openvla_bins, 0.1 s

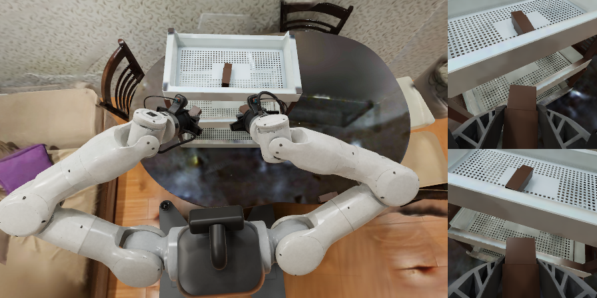R 73 -108 870, -20 -36 91, 95 -29 10, 31. L -101 -107 867, 35 -29 89, 86 47 -18, 31. Camera 1259, 0 -37 -93

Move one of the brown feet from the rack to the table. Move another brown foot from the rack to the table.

130 138 147 124 130 129 0 124 141 146 125 128 129 0
